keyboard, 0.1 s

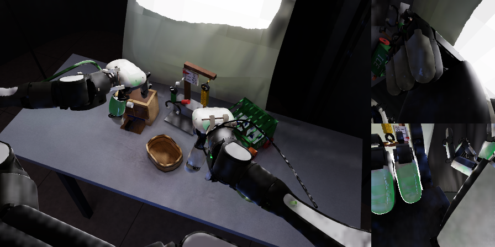R 22 663 460, -54 83 11, -18 2 -98, 95, tips 27 133 77, 28 14 88, 26 77 6, 42 73 -5, 58 70 -17. L -160 671 612, 24 96 -12, 53 -2 85, 95, tips 12 -127 74, 15 -9 92, 10 -74 11, 26 -74 1, 43 -74 -10. Camera 880, 0 77 63, 100 0 0

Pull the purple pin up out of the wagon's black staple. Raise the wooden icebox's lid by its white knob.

R> d8 f1 w20 i1 e3 j2 x12 thumb 0 -1 0 index 0 1 0 L> a2 f5 w3 i1 e5 j2 x6
